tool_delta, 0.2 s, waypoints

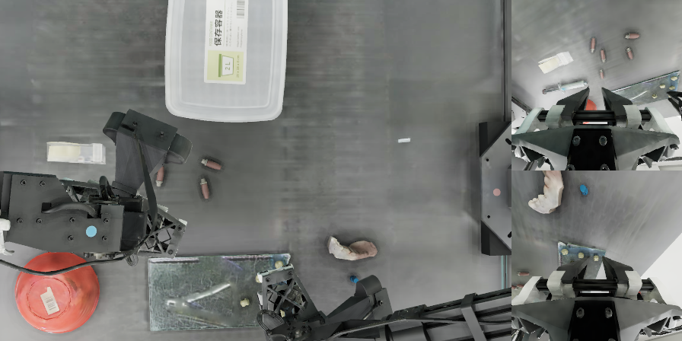R 104 837 -190, -1 100 -1, 26 -1 -97, 24. L -102 788 -48, -2 100 0, 94 2 -35, 26. Camera 859, 8 100 1, 100 -8 0

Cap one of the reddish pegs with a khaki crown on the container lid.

R500500501500501500501 L508516508499501477501
